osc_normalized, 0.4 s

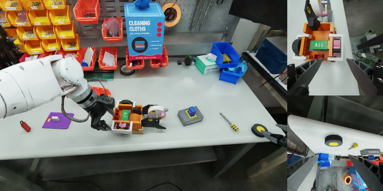R 394 -572 73, 81 18 -56, -22 98 0, 83. L 489 113 97, 0 -35 -94, -98 18 -6, 62. Camera 96 17 658, 68 -8 -73, -12 -99 0

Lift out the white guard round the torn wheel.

[0.000, 0.000, 0.000, 0.000, 0.000, 0.000, -0.99, 0.001, -0.024, -0.065, 0.000, 0.000, 0.000, -0.48]
